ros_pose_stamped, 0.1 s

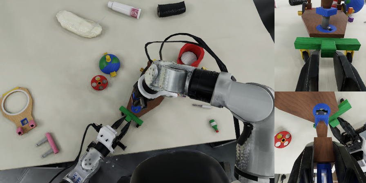R 291 30 127, 0 36 -93, -100 -2 0, 22. L 253 65 35, 70 -70 -12, -70 -71 2, 18. Camera 94 49 686, 37 -5 -93, -13 -99 0
right_pose: {position: {x: 0.2915, y: 0.0297, z: 0.1271}, orientation: {x: -0.703, y: 0.688, z: 0.128, w: 0.128}}
right_gripper: {position: 0.0220}
left_pose: {position: {x: 0.2531, y: 0.0648, z: 0.0348}, orientation: {x: 0.693, y: -0.279, z: 0.613, w: 0.259}}
left_gripper: {position: 0.0177}

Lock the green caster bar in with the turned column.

right_pose: {position: {x: 0.2906, y: 0.0278, z: 0.1263}, orientation: {x: -0.698, y: 0.693, z: 0.129, w: 0.125}}
right_gripper: {position: 0.0000}
left_pose: {position: {x: 0.2528, y: 0.0646, z: 0.0348}, orientation: {x: 0.693, y: -0.279, z: 0.611, w: 0.262}}
left_gripper: {position: 0.0000}
